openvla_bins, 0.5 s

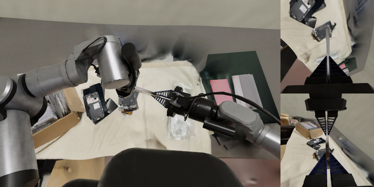R 56 5 710, -88 -28 37, 34 -93 11, 9. L -27 -28 692, 12 16 98, 35 -93 11, 9. Camera 871, 0 -33 -94

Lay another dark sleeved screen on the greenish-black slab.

172 137 120 137 145 131 0 80 124 126 125 130 142 59
